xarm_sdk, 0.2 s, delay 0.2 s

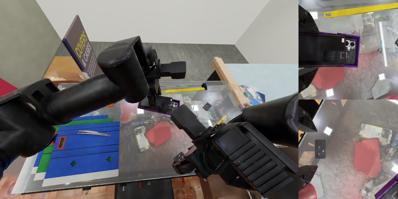R 164 -131 227, 0 1 -100, 50 -86 -1, 67. L 404 -64 217, -7 -34 -94, -98 21 0, 71. Camera 164 26 656, 50 -10 -86, -8 -99 7
right.set_servo_cartesian([163.8, -130.7, 227.1, -179.6, 0.0, 30.2])
right.set_gripper_position(556)
left.set_servo_cartesian([404.2, -64.3, 217.3, -179.8, -20.3, -102.1])
left.set_gripper_position(590)

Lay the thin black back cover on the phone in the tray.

right.set_servo_cartesian([162.1, -131.1, 226.5, -179.6, 0.2, 30.2])
left.set_servo_cartesian([404.4, -82.4, 219.0, -180.0, -20.3, -104.9])
left.set_gripper_position(502)
